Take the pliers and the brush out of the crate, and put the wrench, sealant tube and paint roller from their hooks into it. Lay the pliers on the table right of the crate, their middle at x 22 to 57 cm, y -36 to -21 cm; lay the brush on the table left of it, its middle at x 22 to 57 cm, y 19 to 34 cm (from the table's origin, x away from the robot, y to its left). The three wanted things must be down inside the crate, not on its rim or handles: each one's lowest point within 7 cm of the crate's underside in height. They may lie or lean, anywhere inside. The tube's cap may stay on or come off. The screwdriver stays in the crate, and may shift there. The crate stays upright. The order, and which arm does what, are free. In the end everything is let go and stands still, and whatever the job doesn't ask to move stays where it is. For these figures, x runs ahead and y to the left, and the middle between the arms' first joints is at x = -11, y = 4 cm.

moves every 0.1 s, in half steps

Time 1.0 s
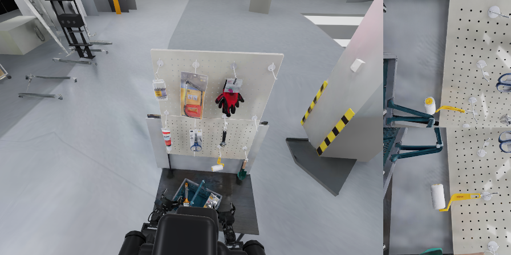C546 R549803378491501600599506509107e561770246 L473800393549498587586489451107e434773267

R490502499492504503500
R482504497484510503500
R468504494478514505493e501492482
R461506493472516508493e507494486
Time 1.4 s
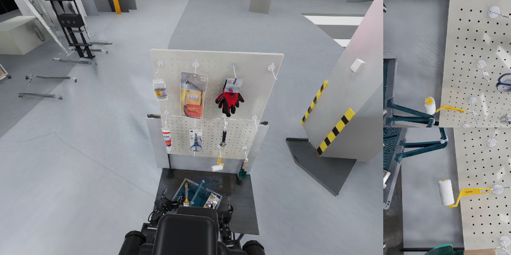C546 R546805378500514599600509499104e559769244 L473800393549498587586489451107e434773267

R453504493470514506489
R453502493470516508493
R456502495472518508492e477504510
R458502495470518508494e493510522
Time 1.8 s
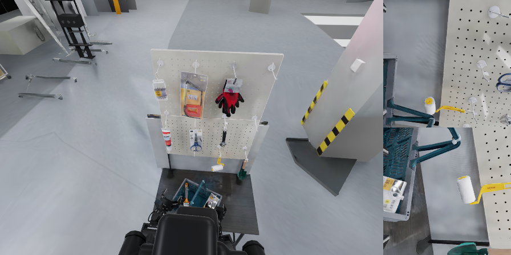C546 R538807376512537592598512483093e554769244 L473800393549498587586489451107e434773267

R454500499472516506491
R454496501474516508493
R456504501473516510490e502520556
R462504503474516508493e508520566
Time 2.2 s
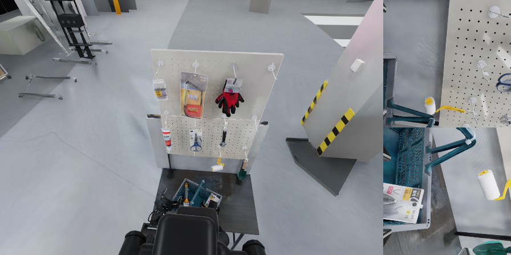C546 R531809374520554582594513469084e553771250 L473800393549498587586489451107e434773267

R476500506486508503495
R480506505488506503500
R486516499482510503500e501508538
R482512503484508503500e507508542
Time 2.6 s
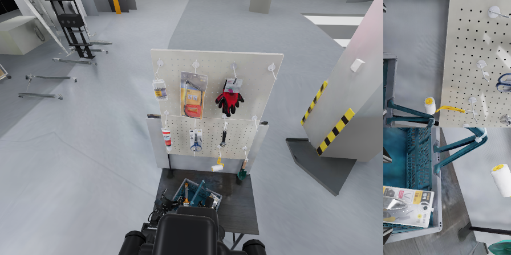C546 R526811374524566571591511460080e553774259 L473800393549498587586489451107e434773267

R488508505490504501500
R492510503492504503500
R492512501492506503500
R494514502492506503500e516504529
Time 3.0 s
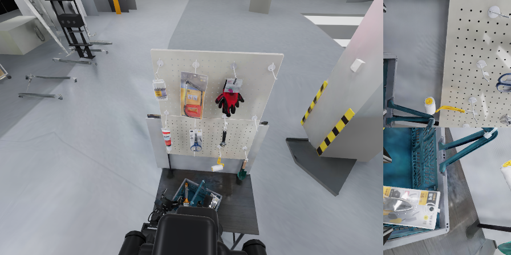C546 R525813374526570566589509456080e553774263 L473800393549498587586489451107e434773267

R492512503492504503500e520504531
R500506504
hold
hold
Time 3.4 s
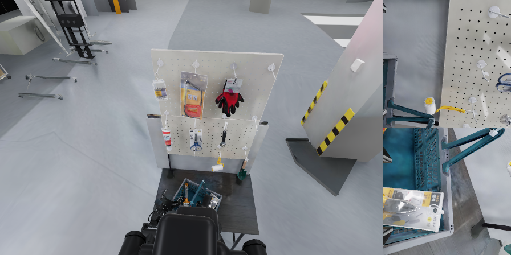C546 R524815374526573564588508454080e555775267 L473800393549498587586489451107e434773267

hold
R500518502492506505500
R500536502484510507500
R504548506477516510500e499502548
R509554509473520512500e510502563
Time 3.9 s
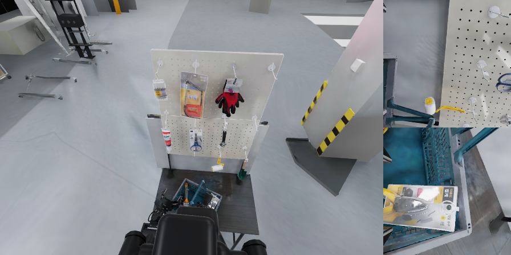C546 R524823374526582551584507446080e554775273 L473800393549498587586489451107e434773267

R521536519474520508500
R530518522474518508500
R521520519484510505500e517496547
R515530513e528498528
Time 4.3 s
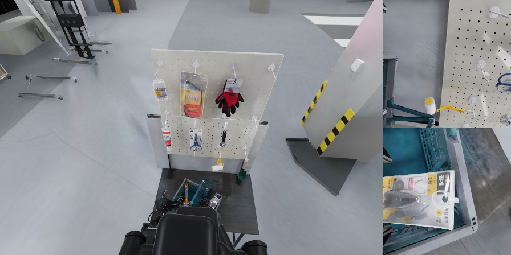C546 R528828377526590536577503437080e555775283 L473800393549498587586489451107e434773267

R510536501
R504522500
R504518500
R502518502e527496518
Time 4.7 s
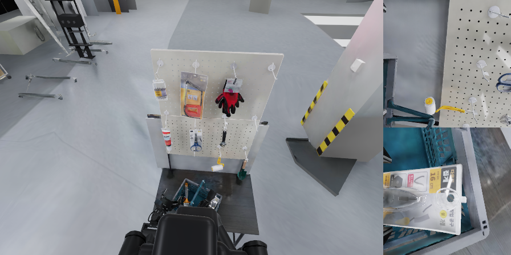C546 R528834377526590535578503437080e558774284 L473800393549498587586489451107e434773267

R502518500e532496522
R504514504
R502514500
R500514500
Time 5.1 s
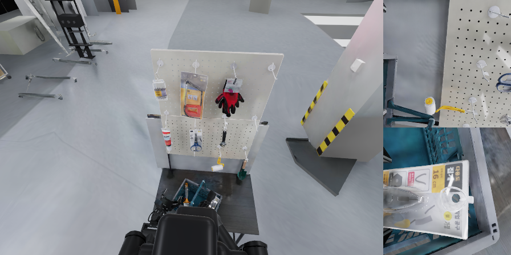C546 R529837377526590536578502437080e562774287 L473800393549498587586489451107e434773267

R500514500e517496515
R502508500e517496515
R504502502
hold
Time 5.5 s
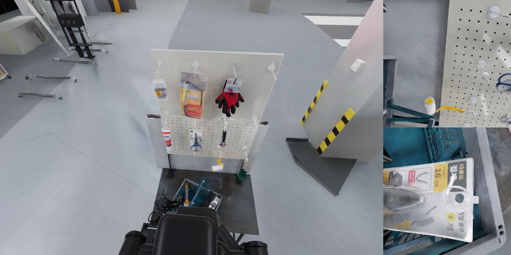C546 R529838377526590536578502437080e564774288 L473800393549498587586489451107e434773267

hold
R500500502500502500460
R500500502500502500460
R498498502500500502460
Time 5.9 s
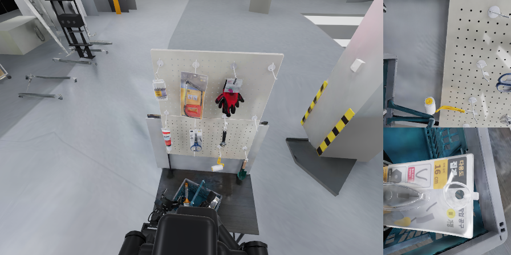C546 R529839377527590535577501437070e564774288 L473800393549498587586489451107e434773267

R498498502500500502460
R498498502500500500460
R498498502500500500460
R494478500504500502490
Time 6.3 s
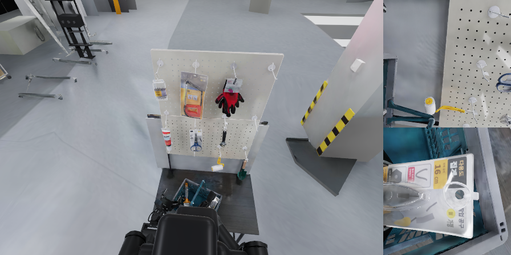C546 R529839377527590535577502437069e564774288 L473800393549498587586489451107e434773267

R488458501506500506490
R484446499509500507490
R486446497508500505490
R488446497508500505490e524498498
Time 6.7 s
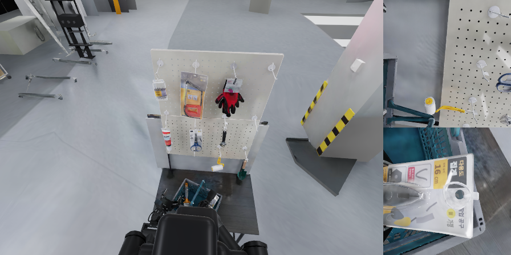C546 R526828376523589540577508436069e566774286 L473800393549498587586489451107e434773267

R488446497509500507490e528496500
R500436502511500509490
R508428503513500513490
R528424502511502515490
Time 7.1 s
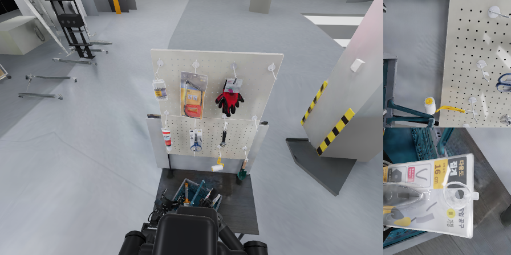C546 R527816376517587546576518437069e572773285 L473800393549498587586489451107e434773267

R540420499509502515490
R548436499505502514490
R548460495499500510490
R532482496
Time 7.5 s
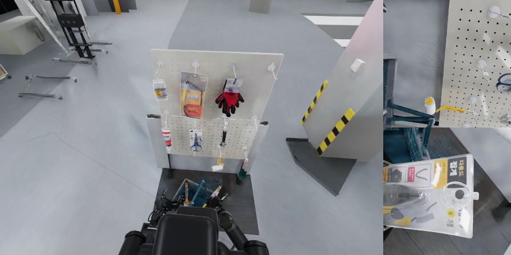C546 R535805376510588547573525437069e580771282 L473800393549498587586489451107e434773267

R512492501
hold
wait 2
R524492494494500504490
R551486491487500509490
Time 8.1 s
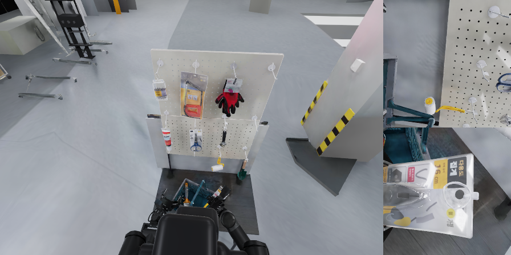C546 R536805375507589545573526437069e582771282 L473800393549498587586489451107e434773267

R580486493484502507490
R582490493482502507490
R578494491480502507490
R580502495480502505490
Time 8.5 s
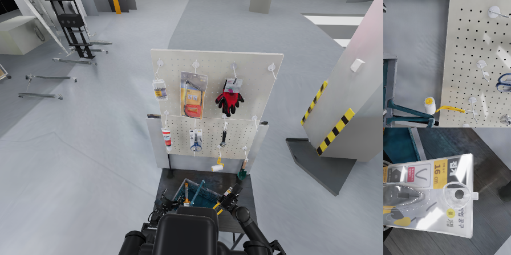C546 R552804372500596529571521433069e598763284 L473800393549498587586489451107e434773267

R578512495480500505490
R574516495480500505490e563448516
R568528497480500505490e560446522
R564540498478500505490
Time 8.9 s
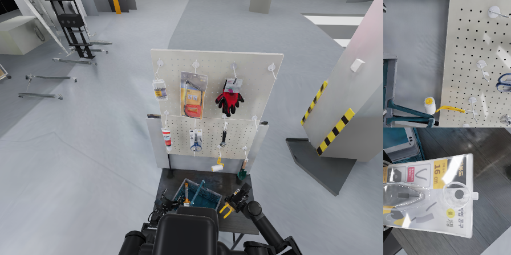C546 R564807370495598517571515431069e608755286 L473800393549498587586489451107e434773267

R556548494478500505490
R546554497480502505490
R536560498482500505490e514476533
R528564498482500505490e510476537
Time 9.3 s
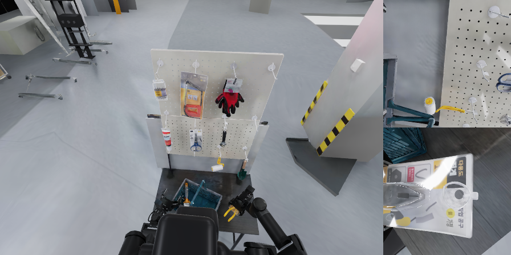C546 R573821368489599500570508429069e610751291 L473800393549498587586489451107e434773267

R532564500484500503490
R524566500484500505490
R518568501484500505490
R516564503486500505490
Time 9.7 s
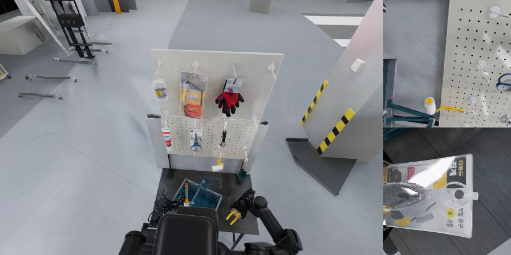C546 R577835367486598489571502429069e607751299 L473800393549498587586489451107e434773267

R514556503490500505490e477500544
R512546503492500503490e481496539
R510536503494500500490
R504524506
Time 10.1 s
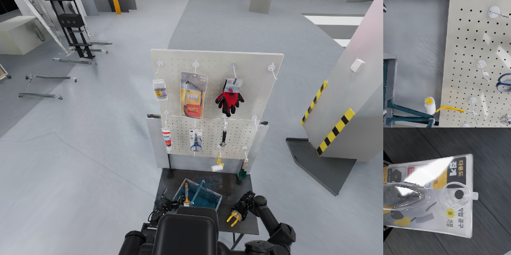C546 R580844367484597483571499429069e603751306 L473800393549498587586489451107e434773267

R502520504
R500518504
R500516502
R500514504
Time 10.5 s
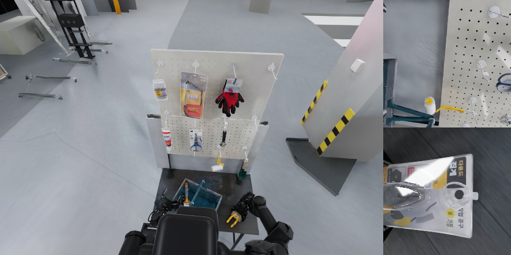C546 R580847367484597483571499429069e601752307 L473800393549498587586489451107e434773267

R500514504
R498512504
R498512502498500502490
R500508502
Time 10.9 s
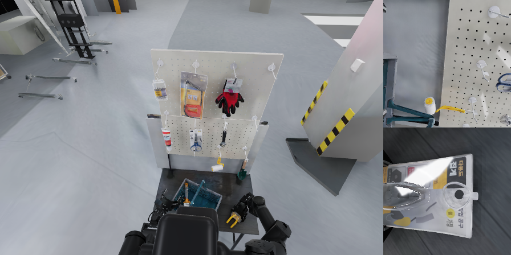C546 R580851367484597483571499429069e599752310 L473800393549498587586489451107e434773267

R500502504500500500522
R500498506502500500522
R498498504502500500520
R500498502500500498506
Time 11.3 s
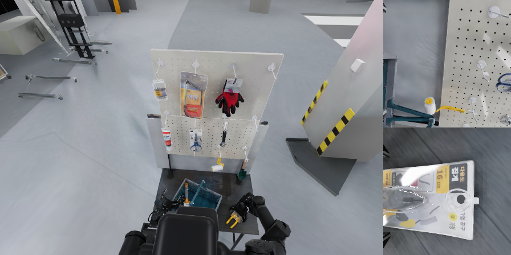C546 R579851367484597483571500429090e598752310 L473800393549498587586489451107e434773267

hold
hold
hold
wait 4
R504474504
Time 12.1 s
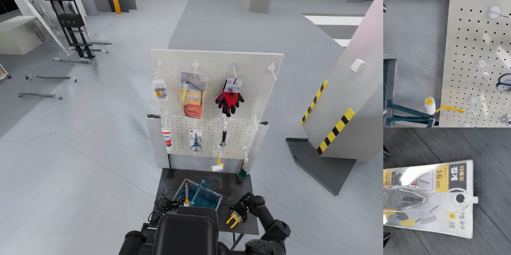C546 R580851367484597483571499429090e598752310 L473800393549498587586489451107e434773267

R506448506
R511430511508498497500
R509426511514496495500
R509412511523492490500
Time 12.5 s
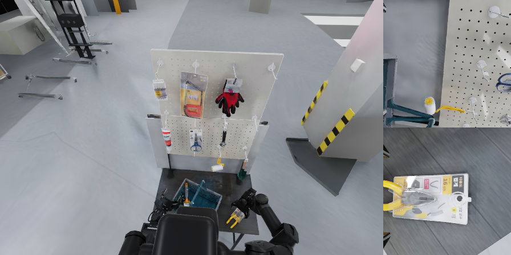C546 R581836370488599489572501431090e607749303 L473800393549498587586489451107e434773267

R511400515529490486500
R513392515531488486500
R511392515531488486500
R509392517533490484500
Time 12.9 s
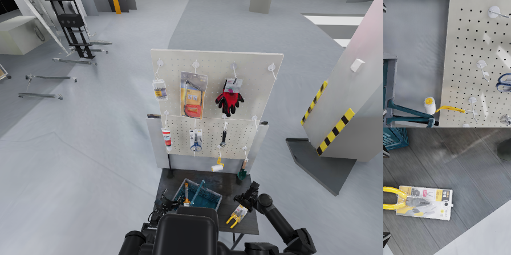C546 R584817373497600508577507436090e617742294 L473800393549498587586489451107e434773267

R503394520533490484500
R496398526533490484500e533454482
R492402531533492482500e525460490
R482408537535494482487
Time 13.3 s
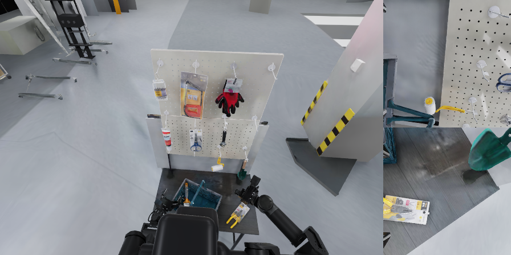C546 R584796379508595531581512443090e623734289 L473800393549498587586489451107e434773267

R477410542535496484487
R469414544533496484480
R465414548533498484487
R459416549535498486483
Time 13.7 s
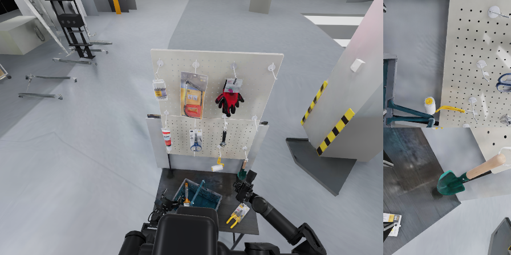C546 R579777389521581555584514448068e622735292 L473800393549498587586489451107e434773267

R459416549535496484489
R455412547533496482484e477512544
R453408547533496482489e473510552
R451402547533496482490
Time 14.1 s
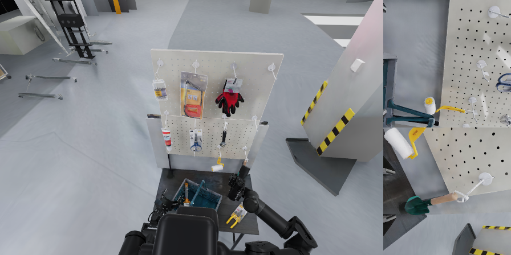C546 R571759398530562573587515452051e617738300 L473800393549498587586489451107e434773267

R451402545531496482495
R449400543531498480500
R451402543533494482500
R470442526517494489500
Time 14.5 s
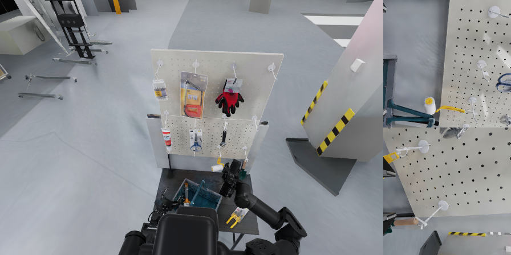C546 R563742406534542584589513457047e611739310 L473800393549498587586489451107e434773267

R489480509504498498500
hold
hold
hold
R493482509508498493500
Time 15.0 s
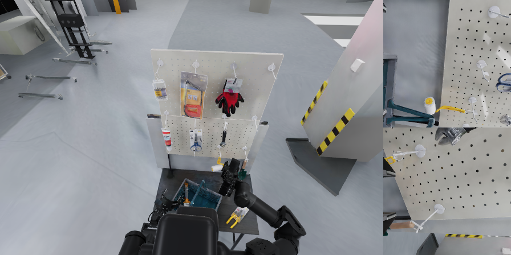C546 R561739407534539586590513459047e611738312 L473800393549498587586489451107e434773267

R487464517513494489500
R478446526521490485500
R474432530527488482500
R464420532525488480500
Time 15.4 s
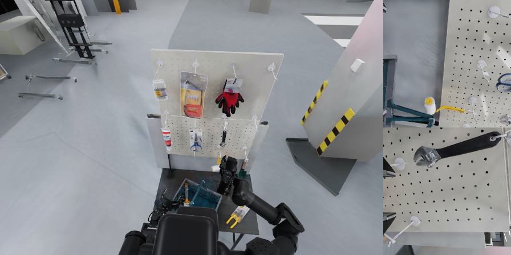C546 R557728412531522592594508466047e609737315 L473800393549498587586489451107e434773267

R462412533525490480500
R456404531523490484500e467494542
R456406529519492487500e461494543
R462412535515494491500
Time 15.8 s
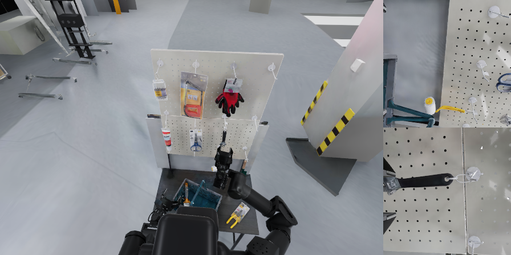C546 R548711418527506596596502473047e603735323 L473800393549498587586489451107e434773267

R471422542513494491500
R489452547510496493500
R501480546
R509496540e481506511
